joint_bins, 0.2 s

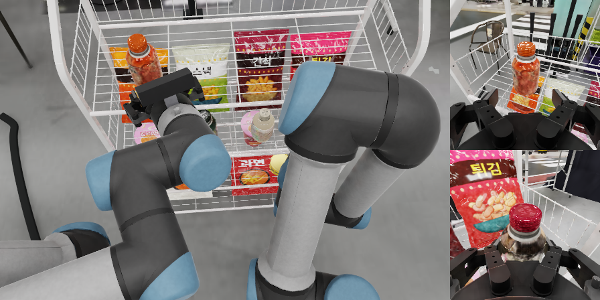R joints -196 -53 148 -246 -104 8, 479 -306 337, 75 -47 -46, -53 -85 0, 60. L joints -251 -119 124 -89 -28 -97, 421 107 621, 82 33 -47, 38 -93 0, 85. Camera -13 -1 1238, 42 -3 -91, -7 -100 0

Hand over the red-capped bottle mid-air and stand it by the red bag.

128 128 129 128 128 128 255 142 136 133 89 127 157 255
